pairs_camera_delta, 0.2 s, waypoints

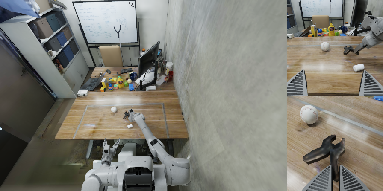R -157 254 1396, -32 14 94, 83 -43 35, 15. L -287 407 1098, -3 -42 91, 100 -1 3, 119. Camera 1262, -3 -68 -73

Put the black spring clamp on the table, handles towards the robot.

R: position x=-65 y=+0 z=-3 rotation rx=+0.3 ry=+1.5 rz=+3.1 grip=-15
